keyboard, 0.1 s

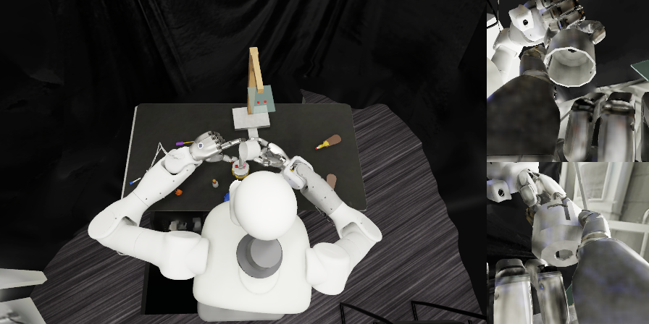R 40 928 379, -89 -39 -23, 35 -26 -90, 71, tips -51 -62 203, -49 -146 202, -17 -80 100, 3 -81 93, 21 -87 83. L -14 899 389, 89 39 23, 29 -88 36, 89, tips -48 55 200, -49 159 199, -13 80 100, 8 81 93, 26 87 83. Camera 1275, 1 94 35, 100 -1 0

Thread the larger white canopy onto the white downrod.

R> x43 L> d1 z2
